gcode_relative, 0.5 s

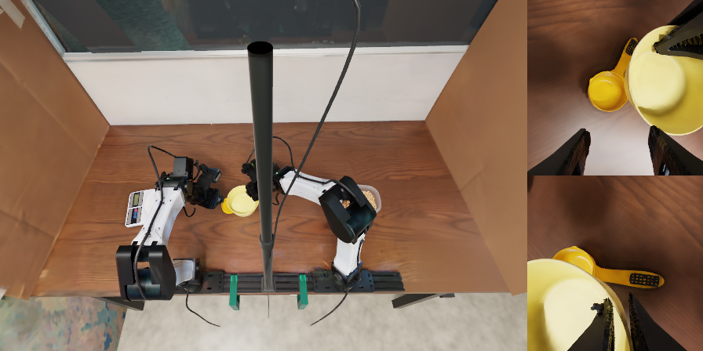R 315 64 92, 25 50 -83, 62 -74 -26, 9. L 258 182 143, 32 -42 -85, -47 -85 24, 48. Camera -193 4 959, 56 1 -83, 0 -100 -1

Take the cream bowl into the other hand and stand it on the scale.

T1 G91 G1 X-4.8 Y3.5 Z0.2 A0.2 B0.0 C0.7 S0.0
T2 G91 G1 X3.0 Y-8.6 Z1.4 A-0.7 B-0.2 C-0.1 S47.5
